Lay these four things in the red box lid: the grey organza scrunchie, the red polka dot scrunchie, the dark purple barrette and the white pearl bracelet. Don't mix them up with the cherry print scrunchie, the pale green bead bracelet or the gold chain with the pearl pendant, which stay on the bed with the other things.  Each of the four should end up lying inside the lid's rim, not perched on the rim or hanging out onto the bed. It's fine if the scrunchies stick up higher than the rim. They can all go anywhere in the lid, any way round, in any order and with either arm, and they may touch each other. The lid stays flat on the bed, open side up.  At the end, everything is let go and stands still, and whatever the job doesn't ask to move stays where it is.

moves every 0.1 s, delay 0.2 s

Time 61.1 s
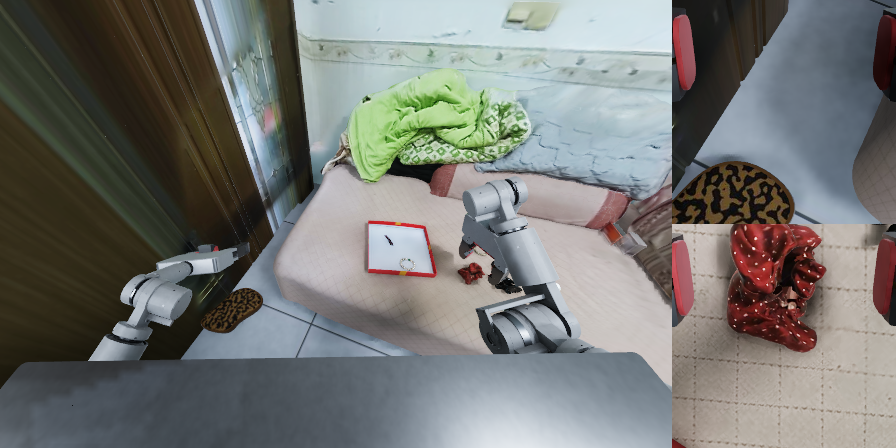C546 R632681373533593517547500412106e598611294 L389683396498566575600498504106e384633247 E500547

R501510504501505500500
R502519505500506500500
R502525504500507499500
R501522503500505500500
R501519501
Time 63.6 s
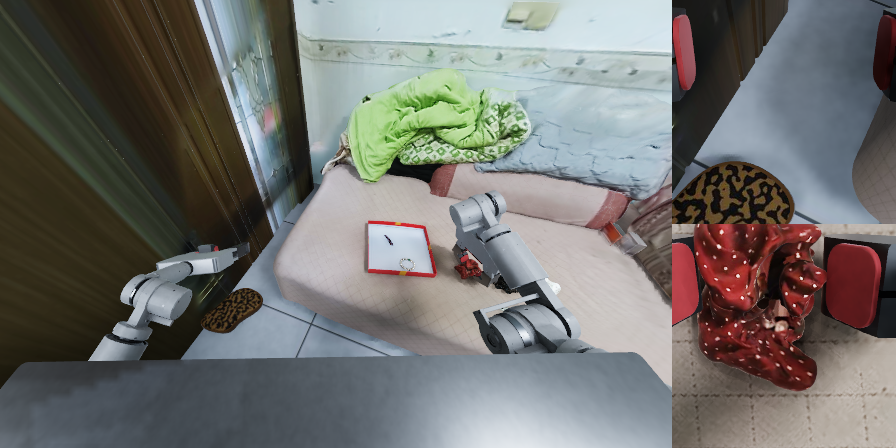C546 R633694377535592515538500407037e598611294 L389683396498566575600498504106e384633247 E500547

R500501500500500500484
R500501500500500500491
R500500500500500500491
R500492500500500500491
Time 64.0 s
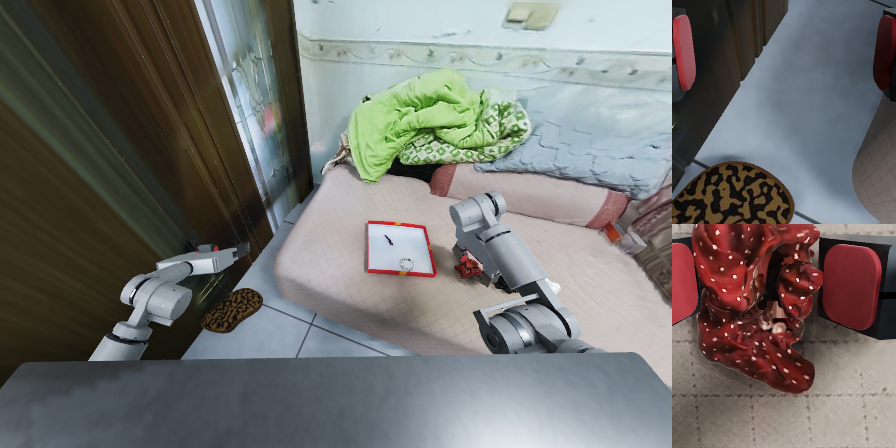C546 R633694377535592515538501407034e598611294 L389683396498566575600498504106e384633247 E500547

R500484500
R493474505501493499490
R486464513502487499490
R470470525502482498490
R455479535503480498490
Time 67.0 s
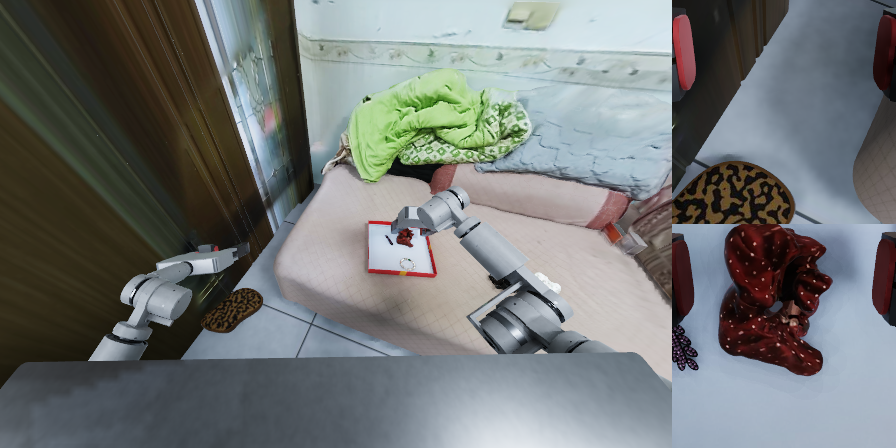C546 R577681420505584553599501489106e595605298 L389683395498566575600498505106e384633247 E500547

R547492445495503497500e533516479
R547496445494502496500
R548496445494502496500
R548496444494503496500
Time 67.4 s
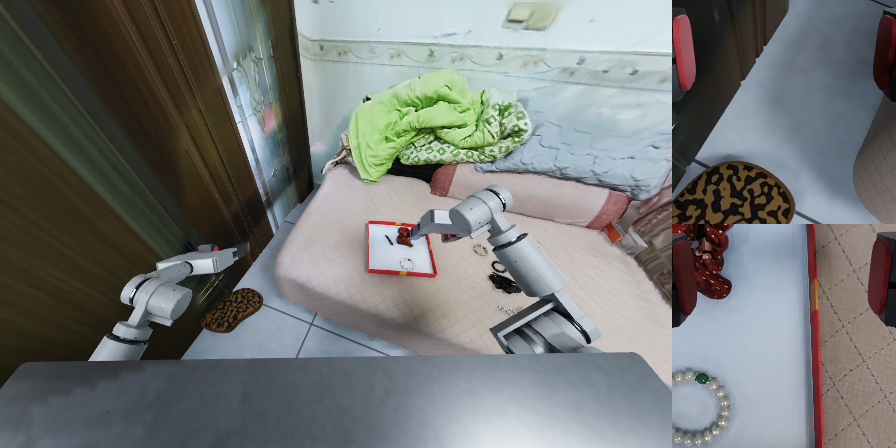C546 R594674401509586549599497487106e607612292 L389683396498566575600498504106e384633247 E500547

R548496445493504496500
R548496445493503495500
R547495445493503495500
R546496446492503495500
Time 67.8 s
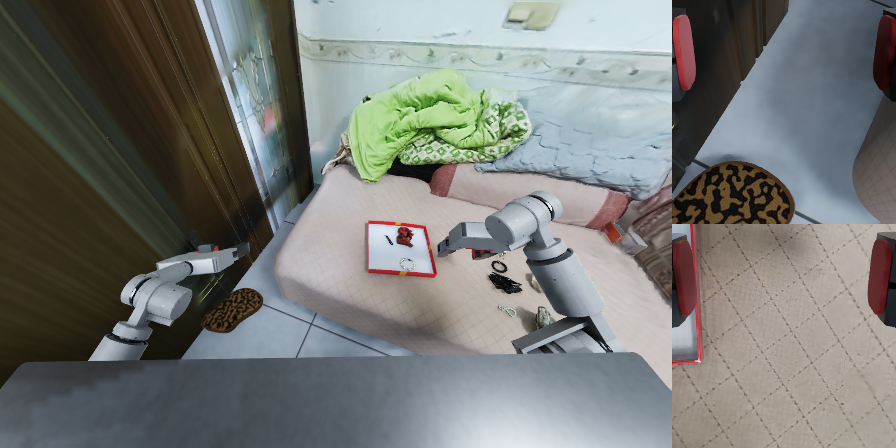C547 R614671379516590541598490483106e617615285 L389683396498566575600498504106e384633247 E500547

R547495445492504495500e530497485
R547495445493504495500e532495482
R547496446493503495500
R545496447493503495500
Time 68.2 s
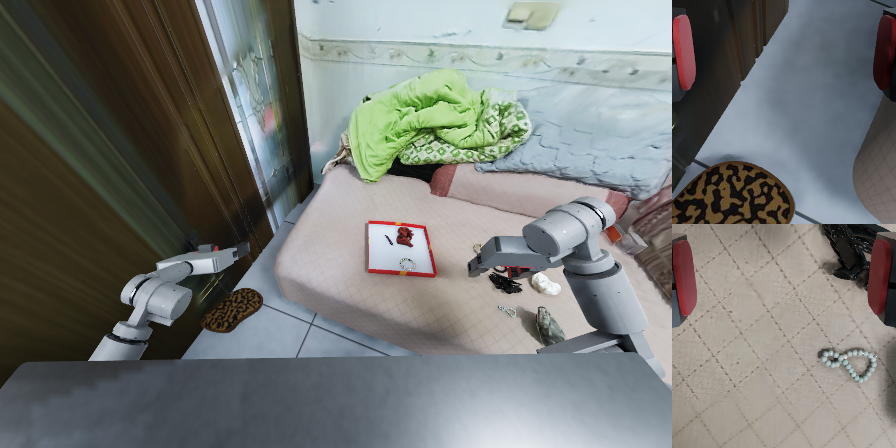C547 R634669356525592530596481480106e627615279 L389683396498566575600498504106e384633247 E500547

R544495447493503495500
R538496455494503496500e530490478
R532497463494502496500e530487480
R522498474495502497500
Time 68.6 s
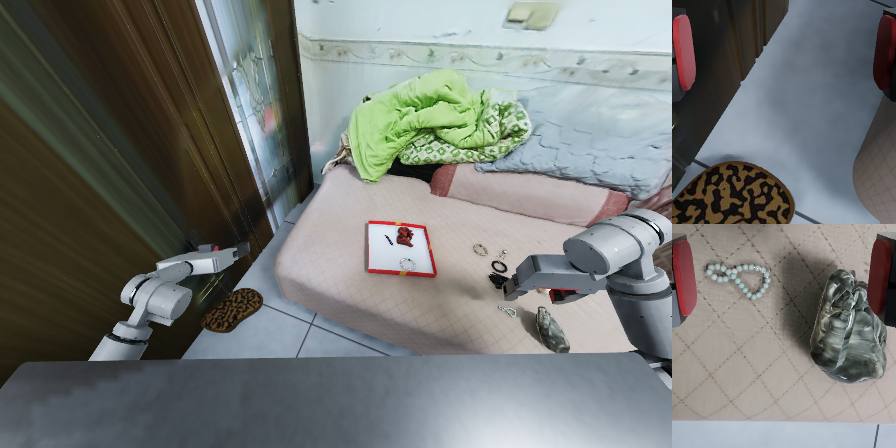C547 R653667334533592519593472477106e638614271 L389683396498566575600498504106e384633247 E500547

R515498482496502497500
R507499491
R502500498e506496498
Re506496498
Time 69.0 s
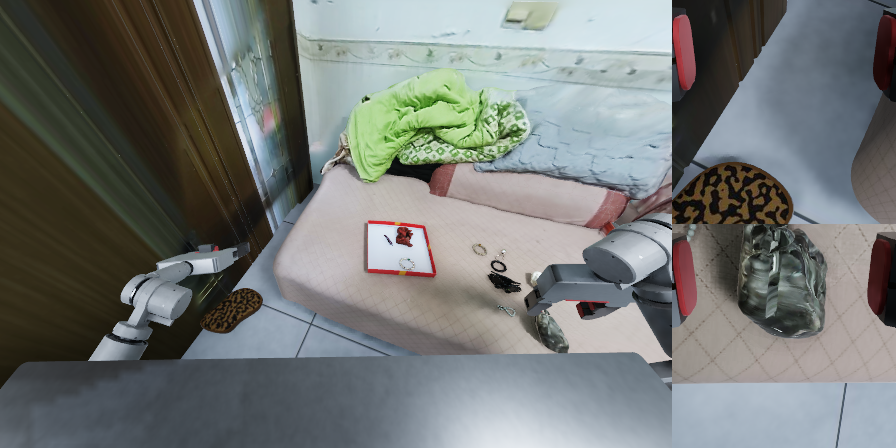C547 R662666324538592512591466477106e645610266 L389683396498566575600498504106e384633247 E500547

hold
hold
hold
hold
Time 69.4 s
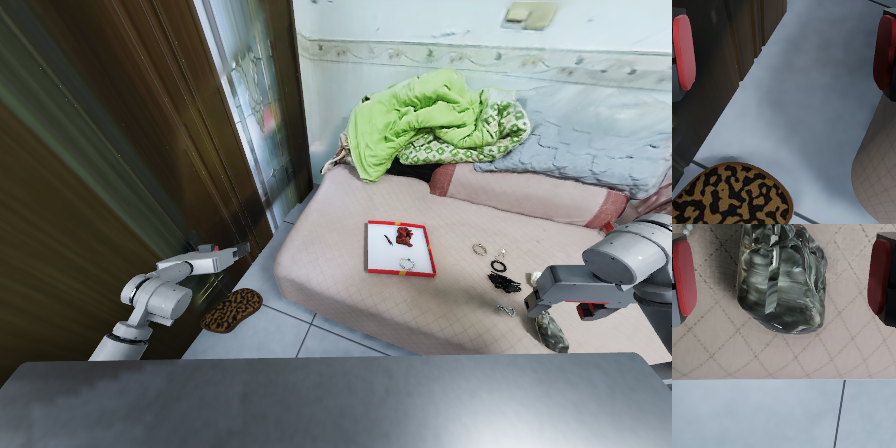C547 R662667323538592512591466477106e646610266 L389683396498566575600498504106e384633247 E500547

R502507498
R503513497
R507523495
R510531495e511501470
R511533496e510500470
R511532497
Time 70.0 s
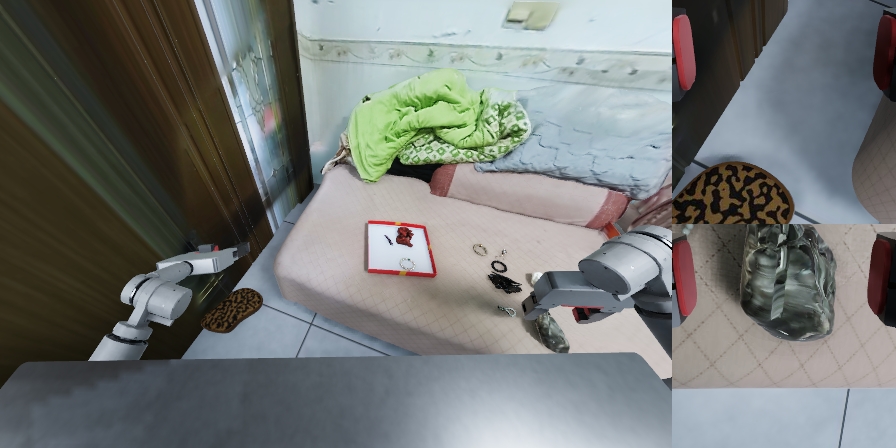C547 R663673323537592513591466477106e648611260 L389683396498566575600498504106e384633247 E500547

R509526498
R506521499
R505514499
R503509500
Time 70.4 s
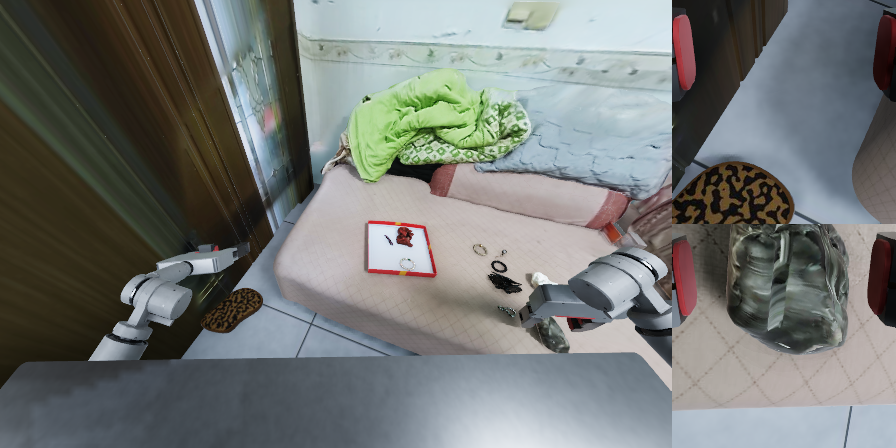C547 R667685322537592513591466477106e650611251 L389683396498566575600498504106e384633247 E500547

R502505500
hold
hold
hold
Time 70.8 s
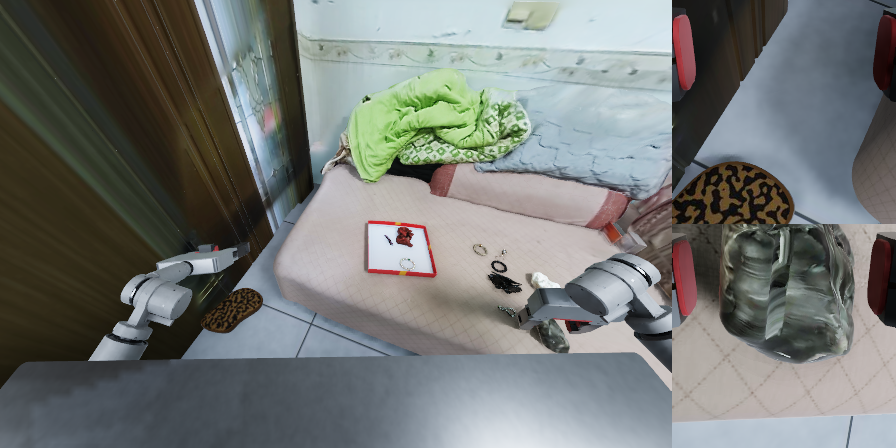C547 R669689322537592513591466477106e650611248 L389683396498566575600498504106e384633247 E500547

R500500500500500501491
R500500500500500501491
R500500501500500500483
R500500501500500500483
R500500501500500500483
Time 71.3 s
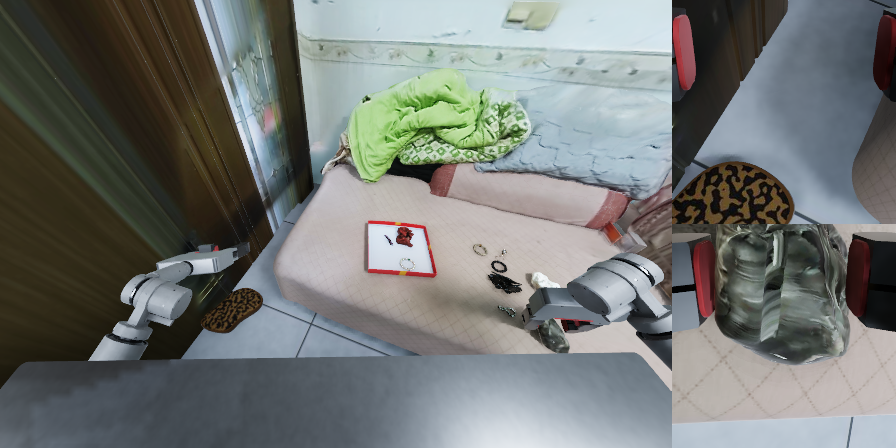C547 R669688322537592513591466477072e651611248 L389683396498566575600498504106e384633247 E500547

R500500501500500500483
R500500501500500500483
R501500500500500500483
R500500501500500500483
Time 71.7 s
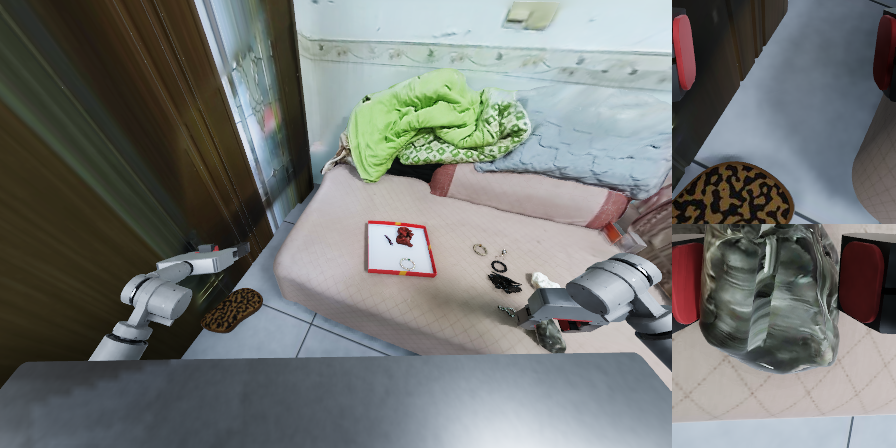C547 R669689322537592512591467477046e651611248 L389683396498566575600498504106e384633247 E500547

R500501500500500500485
R500500500500500500487
R500500500500500500491
R499492501500500500491
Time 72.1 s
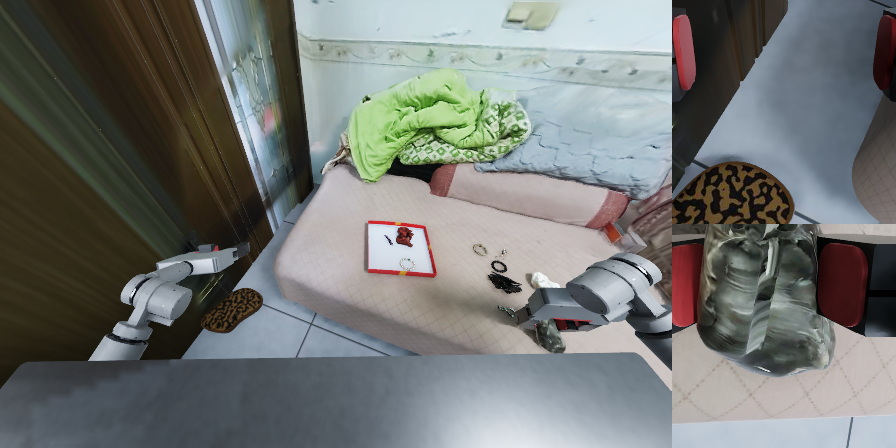C547 R669689322537592512591466477029e651611249 L389683396498566575600498504106e384633247 E500547

R497484502500500500491
R483481512501498500490
R469482520501497500490
R454486528501495500490
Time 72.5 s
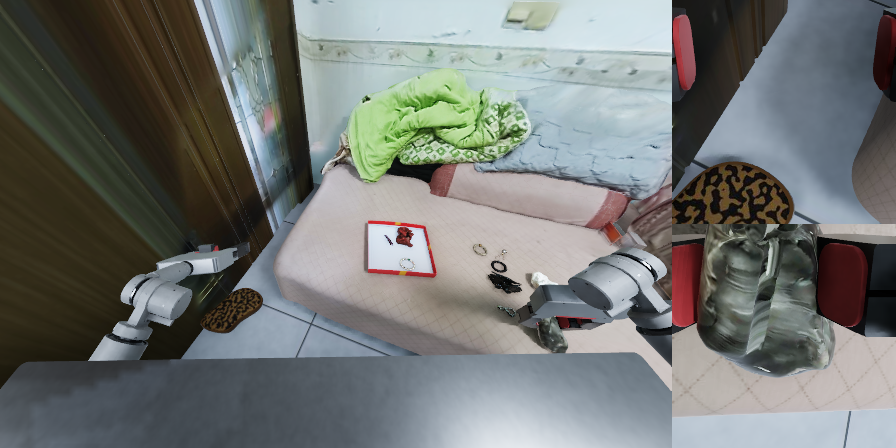C547 R668685322538592512591466477029e650611252 L389683396498566575600498504106e384633247 E500547

R446490534502494500490
R441491538502493500490
R442492538502492500490
R442493538503491500490
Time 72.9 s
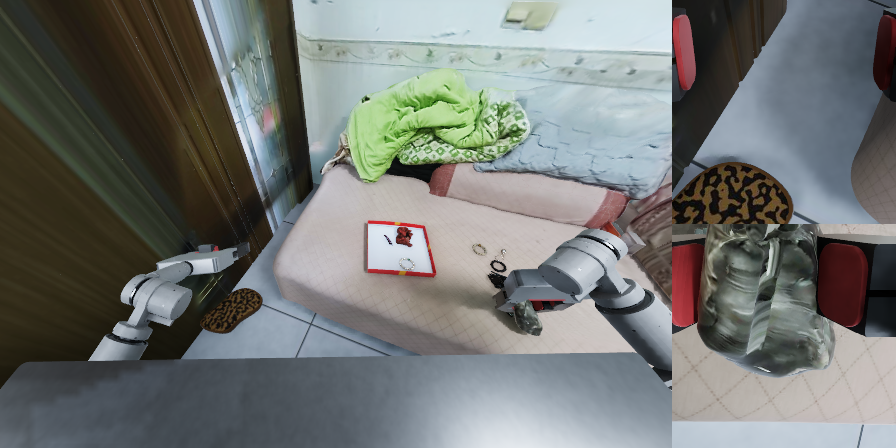C547 R648679335536592517593466484029e640613267 L389683396498566575600498504106e384633247 E500547

R442493537503491500490
R443493536503491500490
R442492538503490500490
R443493537503490500490
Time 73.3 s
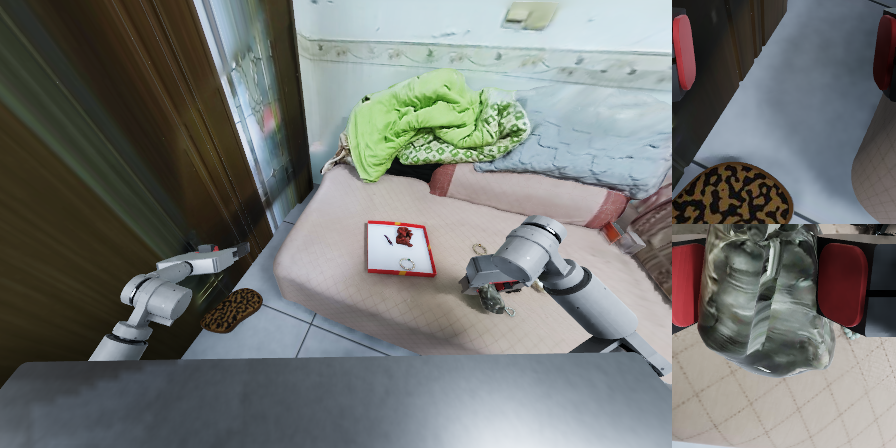C547 R624676350534591525594466495029e626613281 L389683396498566575600498504106e384633247 E500547

R442493537503490501490
R441493538503489501490
R441492537503490500490
R442493536503491500490
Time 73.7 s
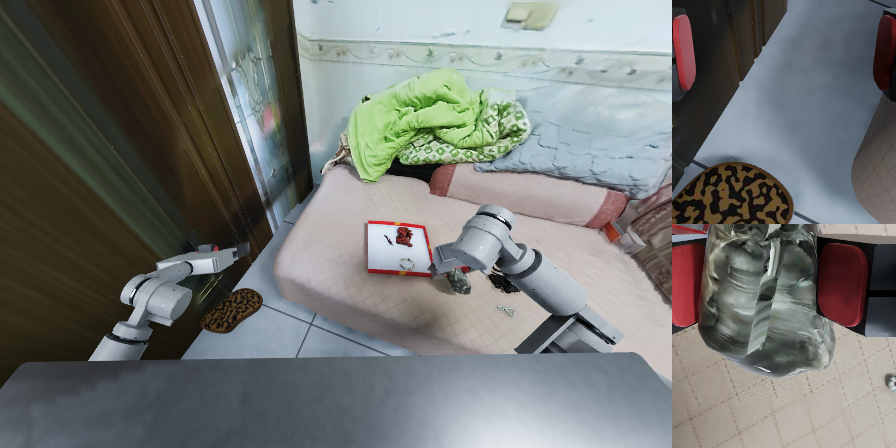C546 R600673366529590533594467507029e613609292 L389683396498566575600498504106e384633247 E500547

R442493537502491500490
R442494537502491500490
R442494537503491500490e462482513
R449503532502492500490
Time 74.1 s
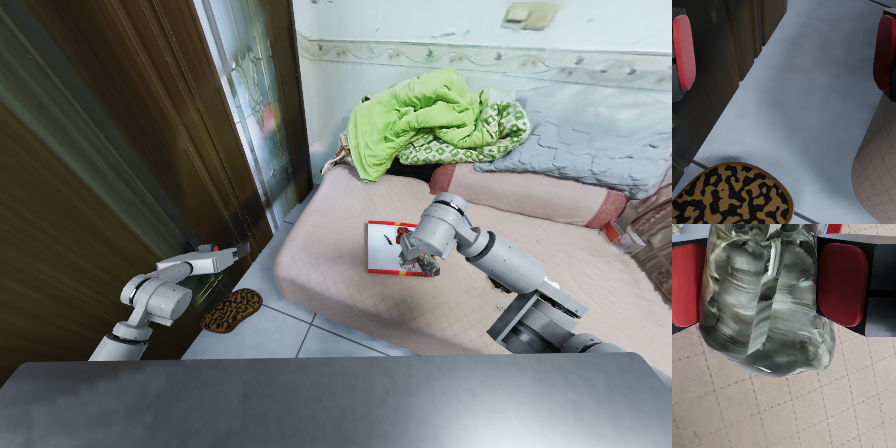C546 R576671381525588540592466518028e598603300 L389683396498566575600498505106e384633247 E500547

R455510528502493501490
R472519517502496501490
R485526509501498500490
R494523503
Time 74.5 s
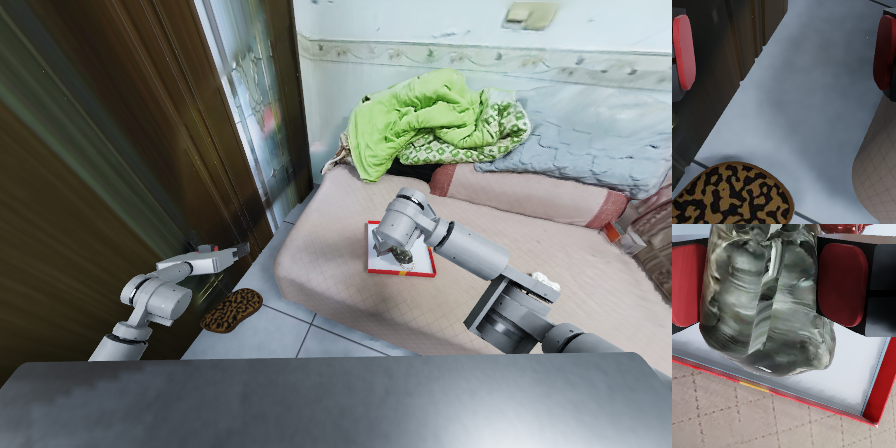C546 R554673393519587545590466528028e586597303 L389683395498566575600498505106e384633247 E500547

R498516500
R500508500
R500503500e503498502
hold
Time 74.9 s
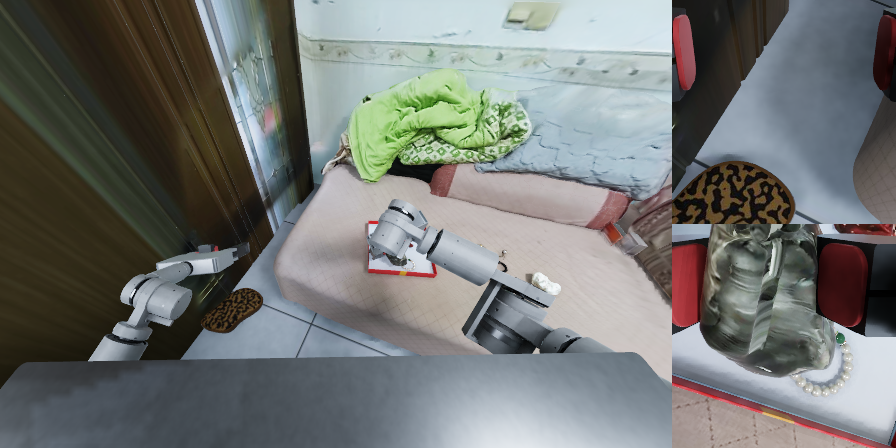C546 R553680395519587546590466528028e584599302 L389683396498566575600498505106e384633247 E500547

hold
hold
hold
hold
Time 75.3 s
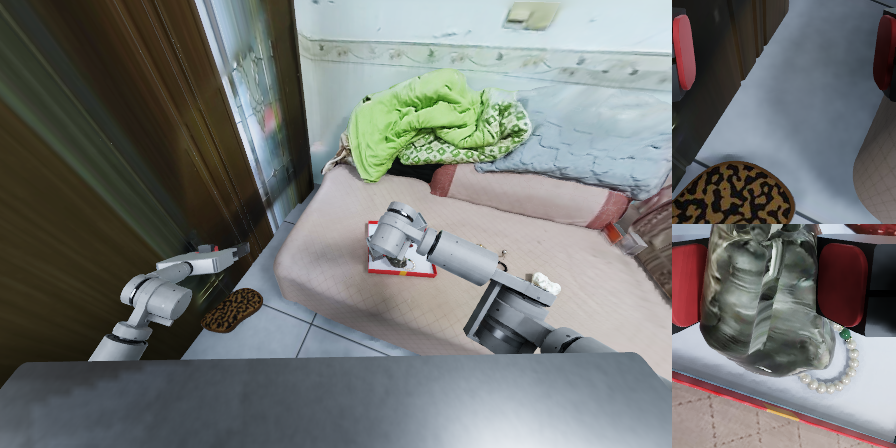C546 R553682394519587545590466528028e584599302 L389683396498566575600498505106e384633247 E500547

hold
R500499500500500500540
R499499500500500500540
R499497500500500500540
R499496500500500500540
R498489497500500500538
R497481496500500500513
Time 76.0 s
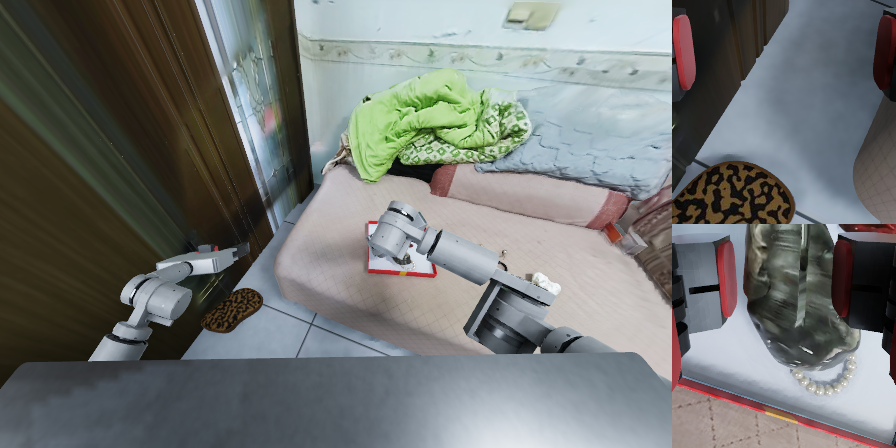C546 R553681395519587546590466528083e585598302 L389683396498566575600498505106e384633247 E500547

R513471486
R529465476
R542465470
R551467467
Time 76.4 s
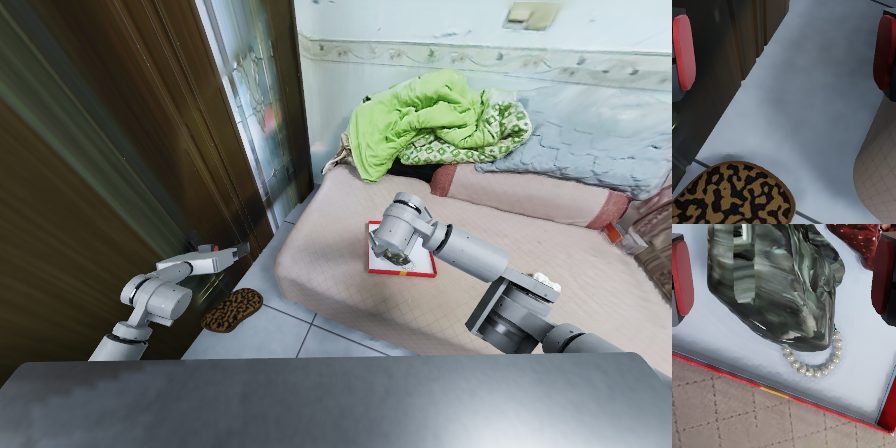C546 R554670391518587546590466529106e588598303 L389683396498566575600498505106e384633247 E500547

R554470467
R553471468
R544476473
R536481477
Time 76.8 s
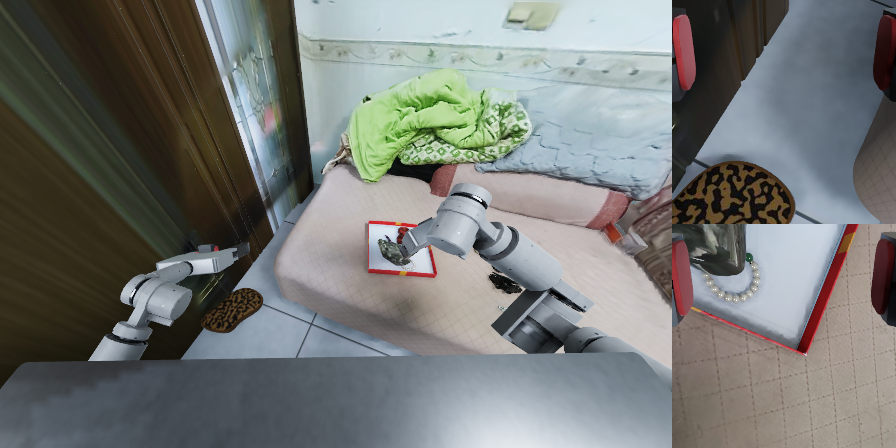C546 R576656378518587546590466528106e603601301 L389683396498566575600498504106e384633247 E500547

R525488484
R517492490e517494500
R507496495e512494501
R502499499
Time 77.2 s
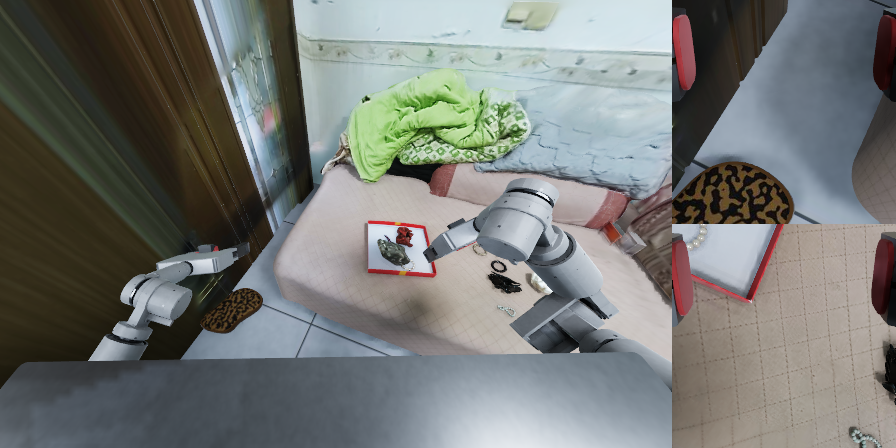C546 R589650369519587545590466528106e612601300 L389683396498566575600498504106e384633247 E500547

hold
hold
hold
hold
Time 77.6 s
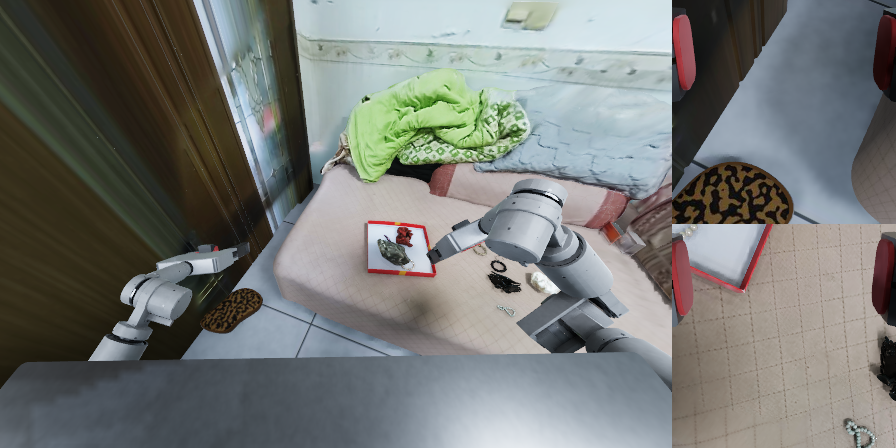C546 R591649368519587545590466528106e615600300 L389683396498566575600498504106e384633247 E500547

hold
hold
hold
hold
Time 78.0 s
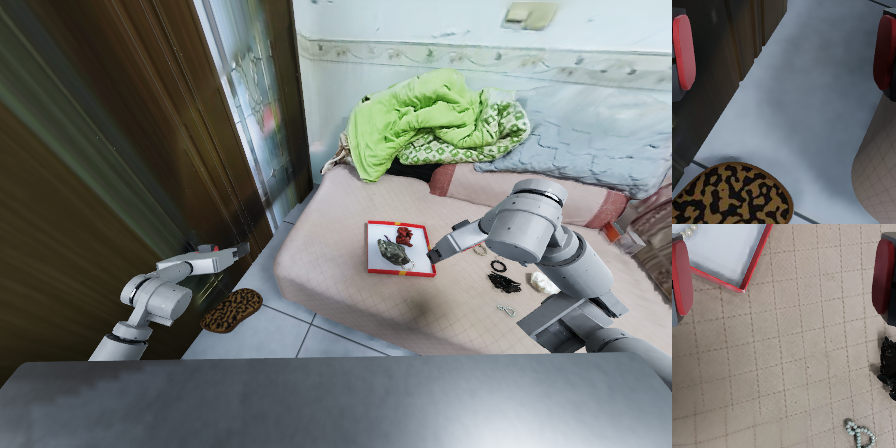C546 R591649368519587545590466528106e615600300 L389683396498566575600498504106e384633247 E500547

hold
hold
hold
hold
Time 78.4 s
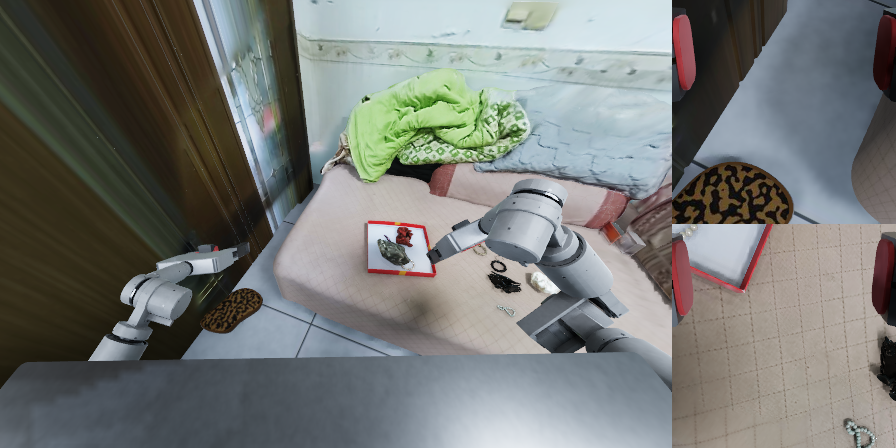C546 R591649368519587545590466528106e615600300 L389683396498566575600498504106e384633247 E500547

hold
hold
hold
hold
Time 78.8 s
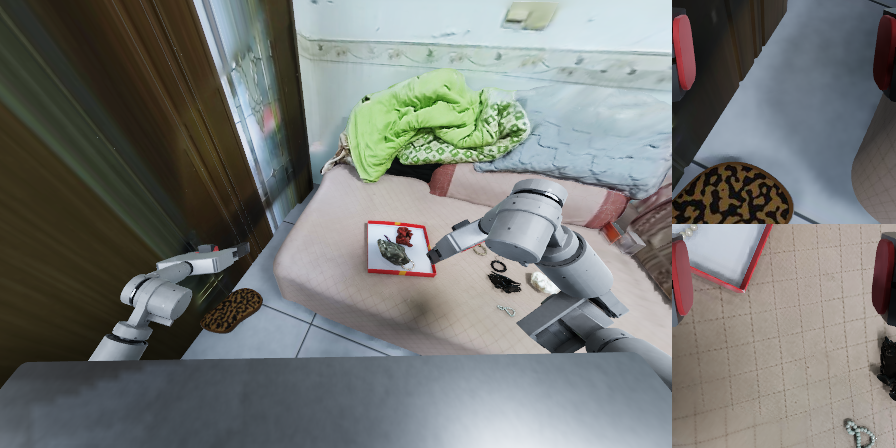C546 R591649368519587545590466528106e615600300 L389683396498566575600498504106e384633247 E500547

done
